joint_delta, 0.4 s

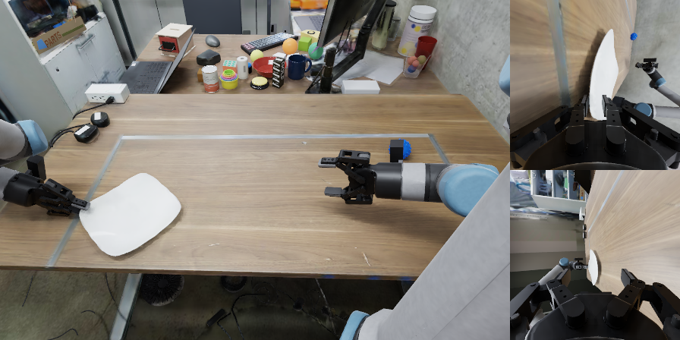R joints -214 -81 137 -108 -22 -42, 458 -120 138, 32 90 -29, -7 -28 -96, 85. L joints -148 -47 90 -80 -136 60, 445 482 37, -9 -90 -42, -1 -42 91, 25. Camera 18 19 626, 69 3 -72, 2 -100 -2

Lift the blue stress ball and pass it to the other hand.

R500500500500500500501 L518519458534513513501
